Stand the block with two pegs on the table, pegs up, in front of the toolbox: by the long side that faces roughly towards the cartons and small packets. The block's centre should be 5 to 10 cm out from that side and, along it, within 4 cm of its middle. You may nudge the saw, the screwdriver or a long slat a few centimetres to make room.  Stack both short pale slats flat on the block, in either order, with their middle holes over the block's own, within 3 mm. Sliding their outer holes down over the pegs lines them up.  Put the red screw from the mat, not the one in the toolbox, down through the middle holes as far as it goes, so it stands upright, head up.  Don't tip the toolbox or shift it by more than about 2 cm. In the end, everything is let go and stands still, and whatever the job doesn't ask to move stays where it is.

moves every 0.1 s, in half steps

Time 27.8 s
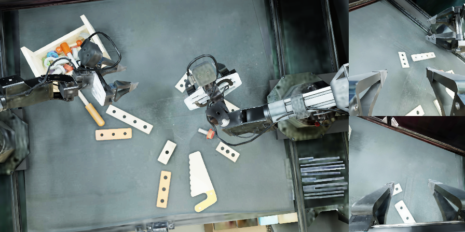C585 R520738305475560576589483543061 L473732299584549525452545575061

R488508473490508504488 L487498474
R475516447480514508488 L474498451
R463516425471522513493 L471490439
R458512416470524514500 L474488442
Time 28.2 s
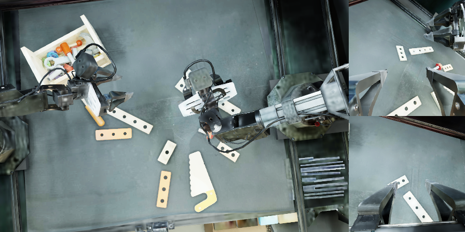C585 R517741297481568571593490535049 L469732292583550525452543576061

R458512419468526513500 L478490458
R459510421468526513500 L480494467
R462508424468528513500 L484494471
R463508425468530513500 L487492474497496497500
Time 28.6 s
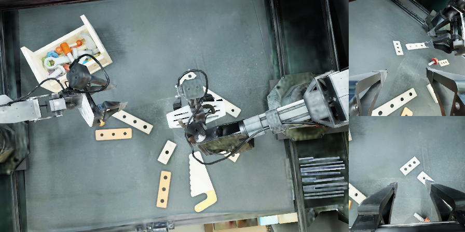C585 R511745285488579561598501518049 L466732286583550524452543576061

R463508425470530512500 L487494474
R463508425470530509500 L488494473497496497500
R465506424471530507500 L487492471497494497500
R465508426471534507500 L486492470496494498500
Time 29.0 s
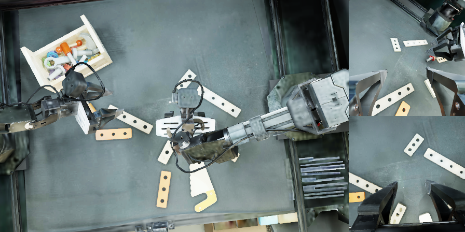C585 R506748274496587549600506497049 L464731281584549524453542578061

R466506425473534506500 L484490468496494496500
R475502447481520504500 L483492467493492498500
R475500447481520504500 L475496455493494501500
R474502445481522504500 L468496442493494498500
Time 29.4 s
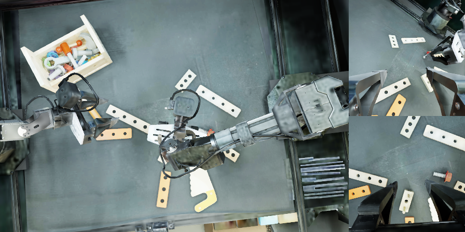C585 R502751265502592539598506480049 L460730275583549526452542577061

R470504441480526505500 L463494428493496498500
R473504441481524504500 L462496426
R473506441483522502500 L460496428
R473508441483522502500 L459496426
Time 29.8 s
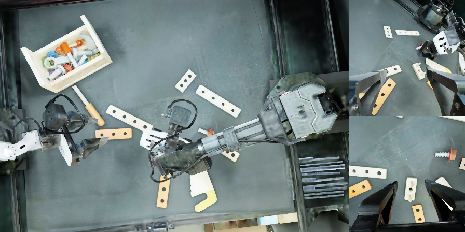C585 R499754257508595529593503464049 L454729261584549525451545575061

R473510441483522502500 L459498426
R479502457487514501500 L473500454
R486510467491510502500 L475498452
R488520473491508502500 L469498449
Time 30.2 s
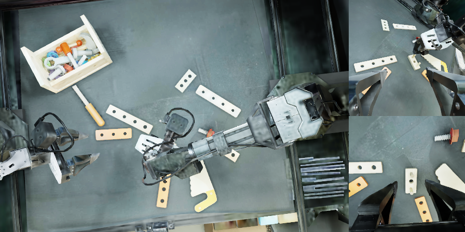C585 R496758251512597523589499455049 L448728252583549526450544575061

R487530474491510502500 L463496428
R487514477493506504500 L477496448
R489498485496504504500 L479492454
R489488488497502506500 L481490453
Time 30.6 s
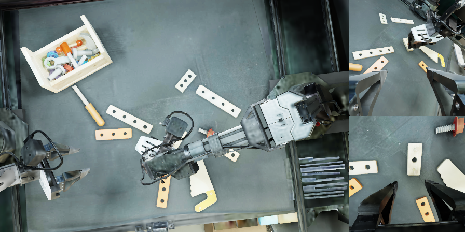C585 R496763250514597520588498452049 L443729243583550526450543575061

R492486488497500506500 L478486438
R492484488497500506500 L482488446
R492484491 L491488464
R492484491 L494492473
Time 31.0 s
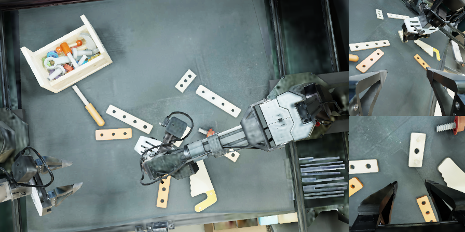C585 R495763249513597520588498452049 L439728235583549526451543576061

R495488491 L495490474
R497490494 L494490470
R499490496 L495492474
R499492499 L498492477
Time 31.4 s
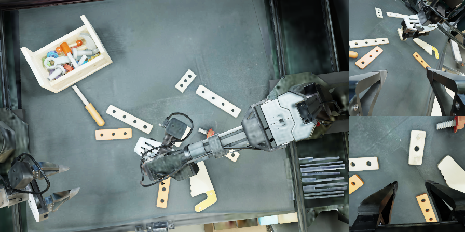C585 R495762248512597519588499452049 L437728232583549526451543576061

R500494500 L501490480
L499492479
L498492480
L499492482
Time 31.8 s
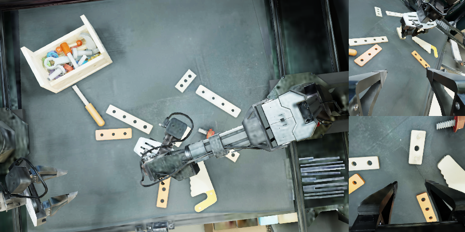C585 R495761248511598519588499452049 L436727229583549527451543576061

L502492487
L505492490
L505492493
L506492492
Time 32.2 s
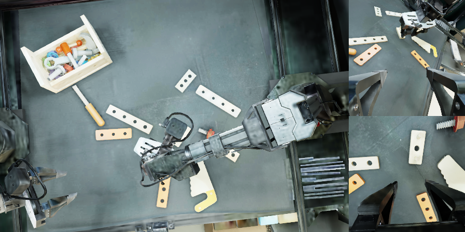C585 R495761248511598519588499452049 L436727229583549527450543576061

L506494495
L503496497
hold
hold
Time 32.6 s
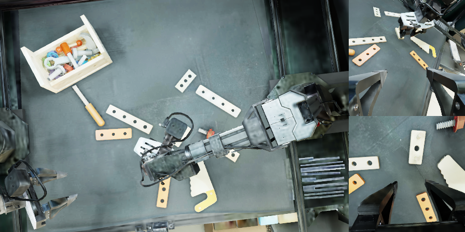C585 R495761248511598519588499452049 L436727228583548526451543576061

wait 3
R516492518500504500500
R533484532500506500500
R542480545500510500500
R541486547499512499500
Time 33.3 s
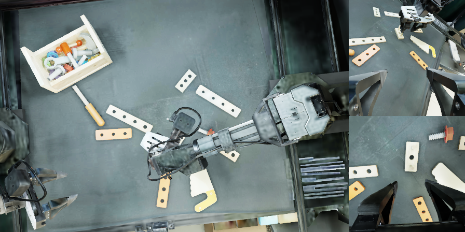C585 R500758253512598519586499450049 L436726228583548526451543576061

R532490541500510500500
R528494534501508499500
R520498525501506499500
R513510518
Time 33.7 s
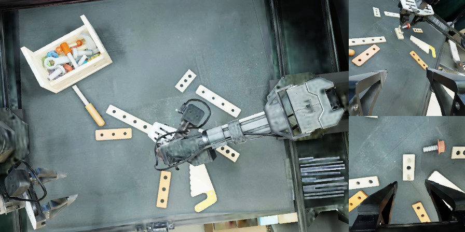C585 R505756257512598518584499446049 L436726228583548526451543576061

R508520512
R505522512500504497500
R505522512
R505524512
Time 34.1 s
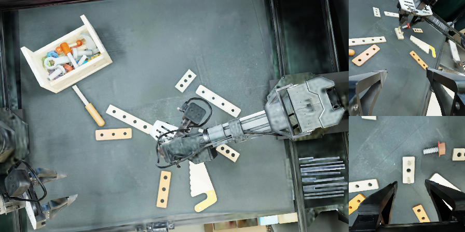C585 R505758258512598518584499446049 L436726228583548526451543576061

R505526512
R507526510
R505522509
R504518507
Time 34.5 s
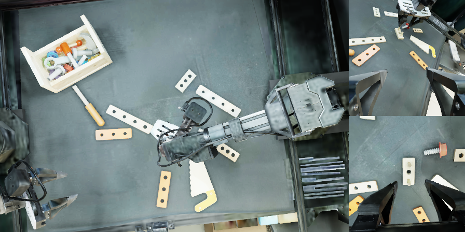C585 R506759258512598517584500445049 L436726228583548526451543576061

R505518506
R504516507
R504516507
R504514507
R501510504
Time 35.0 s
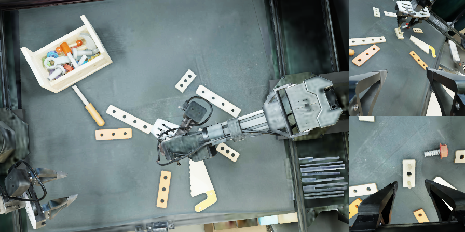C585 R506761259513598518583499445049 L436726228583548526451543576061

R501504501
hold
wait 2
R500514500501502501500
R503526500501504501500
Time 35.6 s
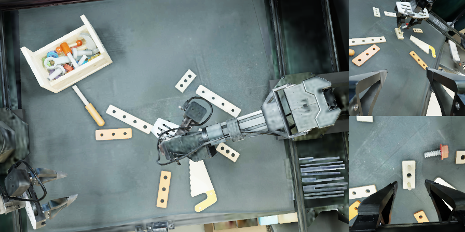C585 R506762259514597518583499444049 L436726228583548526451543576061

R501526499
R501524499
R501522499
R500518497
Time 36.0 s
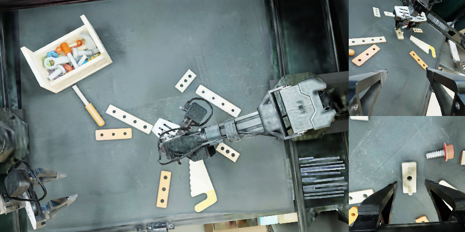C585 R506767260513597518582499443049 L436726228583548526451543576061

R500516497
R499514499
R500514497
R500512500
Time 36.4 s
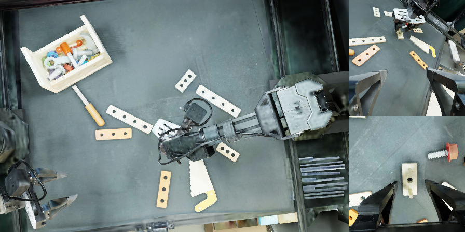C585 R506769260513597518582499443049 L436726228583548526451543576061

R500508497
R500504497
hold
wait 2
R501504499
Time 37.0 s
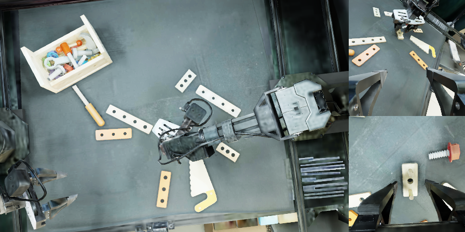C585 R506770260513597518582500443049 L436726228583548526451543576061

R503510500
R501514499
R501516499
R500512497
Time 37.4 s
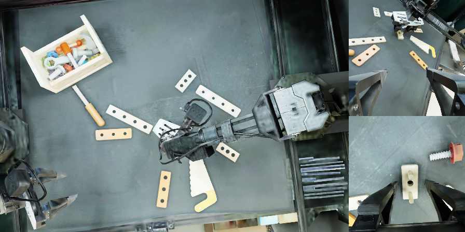C585 R507772260513597518582500443049 L436726228583548526451543576061

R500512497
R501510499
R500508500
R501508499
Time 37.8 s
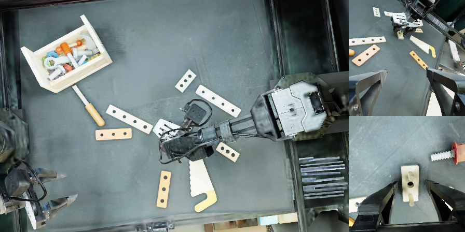C585 R507774260513597518582500443049 L436726228583548526451543576061

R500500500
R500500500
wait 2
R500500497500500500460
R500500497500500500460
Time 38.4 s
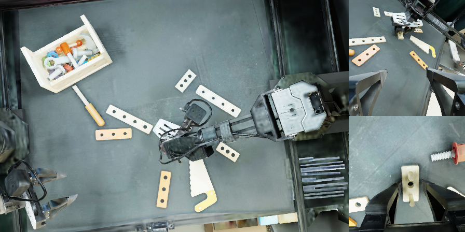C585 R507774260513597518582500443032 L436726228583548526451543576061

R500500500500500500465
R500500497500500500472
R499500499500500500472
R500500500500500500472
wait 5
R499482499
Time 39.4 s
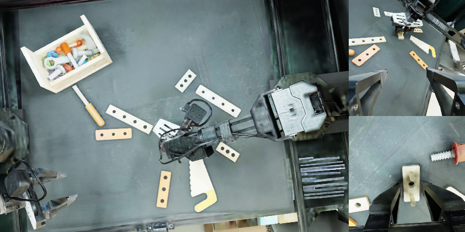C585 R507774260514597518582499442029 L436726228583548526451543576061

R501462499
R478440509497486503490
R453420517494472505490
R419432537491454505490
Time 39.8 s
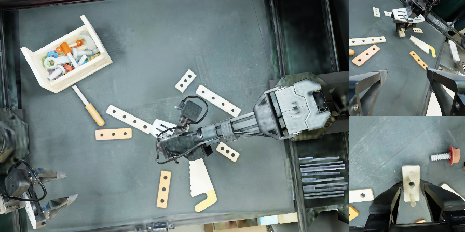C585 R504767261514597518588497453029 L436726228583548526451543576061

R397446554490444507490
R391468562493438507490
R391478562494436508490
R396486558495434507490
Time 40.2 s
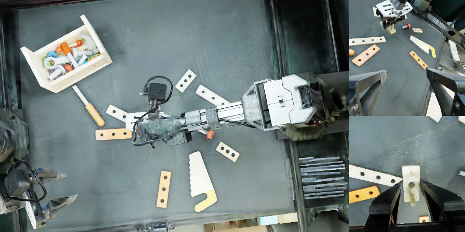C585 R487762270505599516600496491029 L436726228583548526451543576061

R397488557497432506490
R400490557498434507490
R400490554500434508490
R399490556501434510490
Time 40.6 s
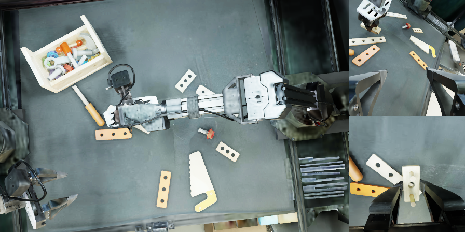C585 R471763279498599514594497534029 L436726228583548526451543576061

R397492557502434509490
R392492560504436510490
R390496564504436510490
R393502561505442512490
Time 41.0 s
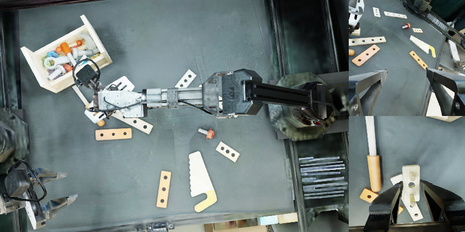C585 R454766287491599513572498570029 L436726228583548526451543576061

R402512558505448512490
R435518539504468510490
R465522521502484509490
R480516511500494508490
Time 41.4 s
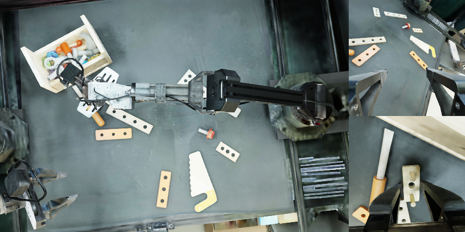C585 R445773293487598512558498582029 L436726228583548526451543576061

R484508509500496508490
R488504505500496506490
R493502507
R497502508
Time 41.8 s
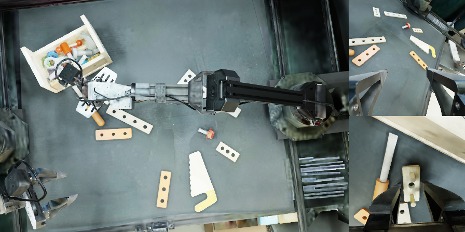C585 R444774293484598512557499582029 L436726228583548526451543576061

R497502508
R497504508
R497502508
R498502507
R497502508
R497502508
R500502508
R500504508
R497500508
R497502508
R498504510
R498502507
R498504507
R500506508
R498504507
R497502508
R500504508
R500504508500500500526
R498502507501500501526
R498504507500500500522
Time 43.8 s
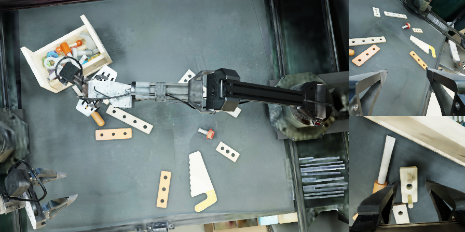C585 R444774294484598512557499582051 L436726228583548526451543576061

hold
hold
hold
R499506499
R497480497
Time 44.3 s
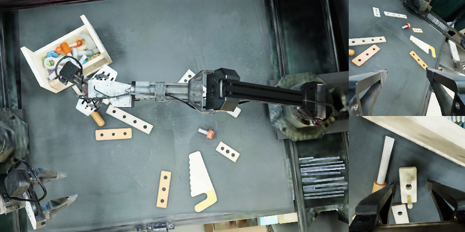C585 R444774294485598512557499582053 L436726228583548526451543576061

R497454497
R497412500
R492376500501498507500
R505388490500496508500
